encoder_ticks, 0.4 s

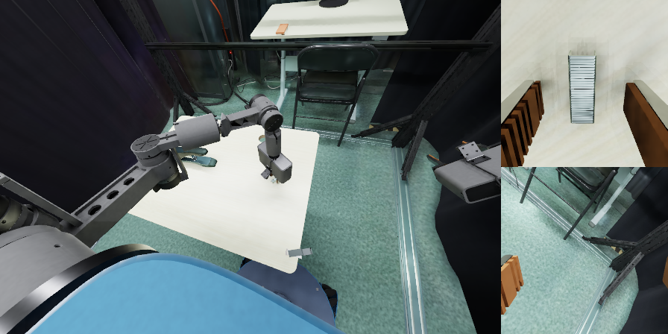R joints 5 36 -99 31 34 25, 641 -282 190, 84 25 -48, 50 -71 50, 68. L joints -6 90 -42 97 -82 -12, 496 161 23, -1 0 -100, 50 87 -1, 36. Base. Head 27 60. Camera 185 27 624, 44 34 -83, 42 -90 -15
2105,2458,918,2403,2439,2335,68,1985,3069,1576,3155,1120,1915,36,0,0,2048,2354,2730

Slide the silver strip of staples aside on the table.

2105,2458,918,2403,2439,2335,68,1995,3068,1572,3159,1133,1917,27,0,0,2048,2353,2730
